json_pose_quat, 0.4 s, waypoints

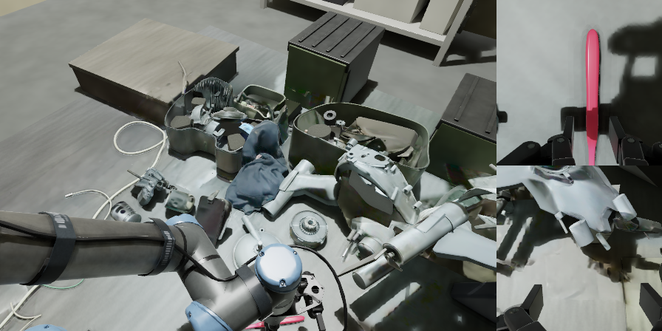R 379 -386 412, 47 2 -88, 4 -100 0, 88. L 334 84 29, 1 0 -100, -70 -71 0, 34. Camera 136 0 822, 52 39 -76, 60 -80 1
{"right": {"position": [0.379, -0.386, 0.412], "rotation": [0.006, -0.970, -0.018, -0.240], "gripper": 0.088}, "left": {"position": [0.334, 0.084, 0.029], "rotation": [0.000, 0.925, -0.381, 0.003], "gripper": 0.034}}

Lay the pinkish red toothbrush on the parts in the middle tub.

{"left": {"position": [0.333, 0.084, 0.017], "rotation": [0.001, 0.925, -0.381, 0.000]}}
